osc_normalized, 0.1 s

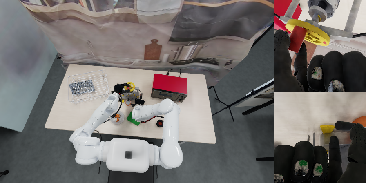R 464 8 55, 12 61 -78, -85 47 24, 30, tips -9 -135 194, -1 -177 190, -4 -127 90, 6 -125 86, 10 -127 69. L 522 62 263, 21 -79 -57, 97 26 0, 17, tips -19 145 188, -16 164 178, -11 134 94, -1 132 79, 10 126 67. Camera -47 -36 1305, 46 2 -89, 7 -100 1

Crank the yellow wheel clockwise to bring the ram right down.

[0.009, 0.022, -0.030, 0.000, -0.002, 0.014, 0.28, 0.000, 0.000, 0.000, 0.000, 0.000, 0.000, 0.000, 0.000, 0.000, 0.000, 0.000, 0.000, 0.000, 0.000, 0.000, 0.000, 0.000, 0.000, -0.002, 0.000, 0.008, 0.09, -0.035, -0.031, 0.010, -0.024, 0.036, 0.019, 0.000, 0.000, 0.000, 0.000, 0.000, 0.000, 0.000, 0.000, 0.000]
